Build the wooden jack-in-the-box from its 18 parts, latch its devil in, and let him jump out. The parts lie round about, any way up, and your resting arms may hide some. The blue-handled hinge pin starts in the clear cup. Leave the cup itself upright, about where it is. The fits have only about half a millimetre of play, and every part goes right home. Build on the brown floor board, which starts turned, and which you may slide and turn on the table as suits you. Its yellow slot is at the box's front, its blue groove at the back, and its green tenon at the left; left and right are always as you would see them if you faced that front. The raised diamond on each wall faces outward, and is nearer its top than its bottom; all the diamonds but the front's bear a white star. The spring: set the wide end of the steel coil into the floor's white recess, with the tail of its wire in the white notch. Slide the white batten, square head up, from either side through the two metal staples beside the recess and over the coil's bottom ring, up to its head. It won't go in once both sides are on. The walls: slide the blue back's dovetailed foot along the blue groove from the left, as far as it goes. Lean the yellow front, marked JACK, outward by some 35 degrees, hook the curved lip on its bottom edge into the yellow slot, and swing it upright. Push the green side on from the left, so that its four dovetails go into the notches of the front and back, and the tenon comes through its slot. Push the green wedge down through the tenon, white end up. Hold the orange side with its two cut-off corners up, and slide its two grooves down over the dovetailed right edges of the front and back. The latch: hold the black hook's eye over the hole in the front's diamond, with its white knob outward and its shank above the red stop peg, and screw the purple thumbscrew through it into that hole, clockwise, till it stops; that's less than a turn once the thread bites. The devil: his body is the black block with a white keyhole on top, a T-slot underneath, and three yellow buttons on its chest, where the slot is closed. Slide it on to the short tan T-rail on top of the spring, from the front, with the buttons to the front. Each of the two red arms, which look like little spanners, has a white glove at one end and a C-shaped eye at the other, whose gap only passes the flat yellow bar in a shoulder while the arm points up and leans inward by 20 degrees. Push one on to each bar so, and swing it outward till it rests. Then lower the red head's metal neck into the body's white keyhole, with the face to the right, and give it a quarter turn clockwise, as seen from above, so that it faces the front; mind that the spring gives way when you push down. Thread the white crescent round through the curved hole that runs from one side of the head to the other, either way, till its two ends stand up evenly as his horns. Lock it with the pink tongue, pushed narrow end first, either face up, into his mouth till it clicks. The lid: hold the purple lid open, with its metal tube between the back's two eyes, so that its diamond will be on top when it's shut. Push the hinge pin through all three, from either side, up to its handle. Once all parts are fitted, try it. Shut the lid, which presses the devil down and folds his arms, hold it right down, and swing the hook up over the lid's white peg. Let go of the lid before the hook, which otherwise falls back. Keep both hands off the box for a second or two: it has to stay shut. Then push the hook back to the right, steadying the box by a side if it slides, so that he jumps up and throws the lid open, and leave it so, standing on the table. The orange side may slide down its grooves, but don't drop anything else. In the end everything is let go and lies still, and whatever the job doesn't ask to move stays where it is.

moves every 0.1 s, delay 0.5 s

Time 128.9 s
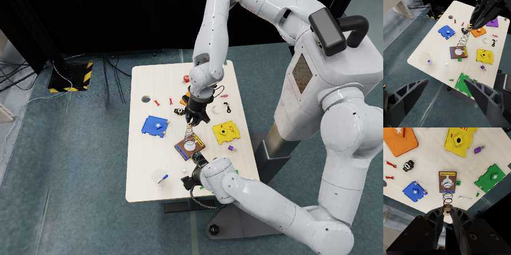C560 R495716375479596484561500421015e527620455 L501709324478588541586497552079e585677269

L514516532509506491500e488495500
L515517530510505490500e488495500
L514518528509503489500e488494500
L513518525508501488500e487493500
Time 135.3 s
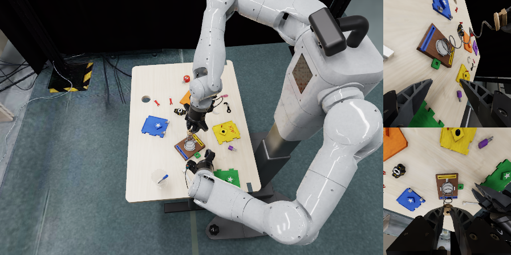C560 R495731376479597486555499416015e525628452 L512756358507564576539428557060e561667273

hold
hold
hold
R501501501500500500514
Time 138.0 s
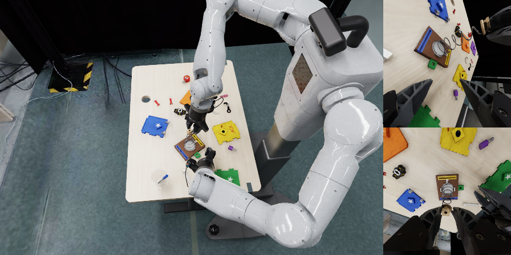C560 R495731376480597487555500416025e524628452 L513751358508564576539428557054e562665271

R498494499 Le496495500
R498496499 Le496495500
R498497498
R498497499
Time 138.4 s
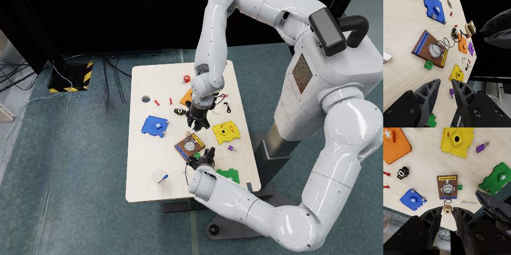C560 R496727377480597487555500416025e525625453 L513746359507564576540428557024e563663269

R498497499
R498497498
R498497498
R498497498
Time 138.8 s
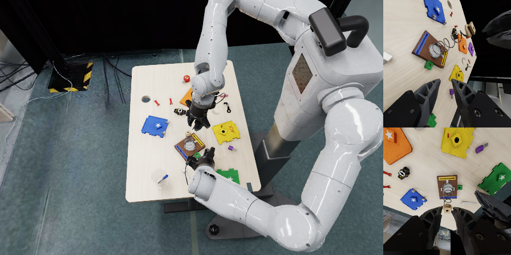C560 R496726377480597487555500416025e526625454 L513746358507564576539428557024e562662269

R498497498
R498497498
R498498499
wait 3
L498504496498502503500e499498500
L493514485492505511500e497493498
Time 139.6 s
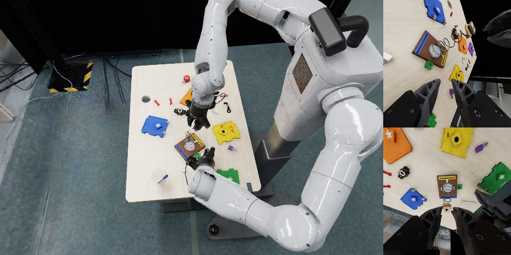C560 R496725377479597486555500416025e526625454 L513746358507565576539428557024e562662269

L485523471485508519500e496486496
L479524460480511525500e495481494
L474518456479514529500e495478493
L473510458481516530500e496477493
L476503465485516526500e497478494
L483499474489513520500e498483496
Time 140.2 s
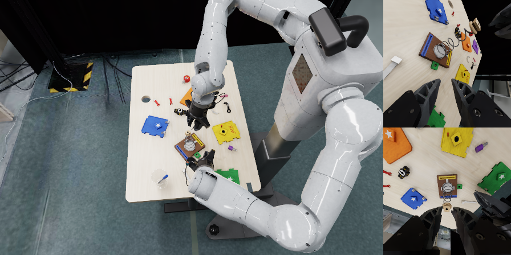C560 R496725377479597486555500416025e526625454 L510750354503571570550438561024e561660268

L490497485494508512500e500489497
L498499494498503504500e500495499
hold
hold
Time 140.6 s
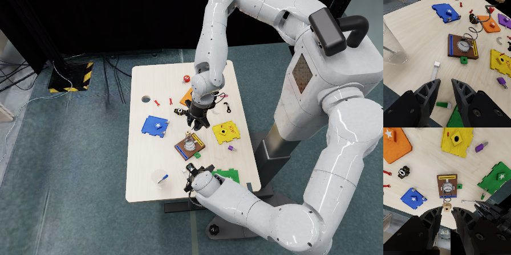C560 R496725377479597486555500416025e526625454 L499756337481585550579483558024e560652266

hold
hold
hold
hold
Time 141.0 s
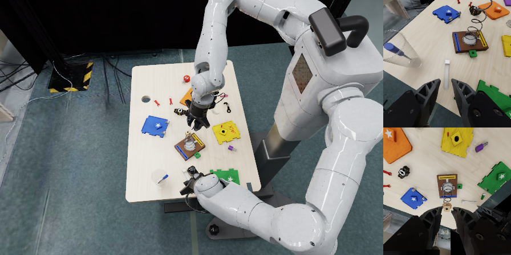C560 R496725377479597486555500416025e526625454 L495756332473585546586500551024e560648265

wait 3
L499500503502501501508
L498501505504502502508
L496505508508502505505
L494507511511503507500
L495513513510503505500
L492516515508502504500
L495511510504501502500
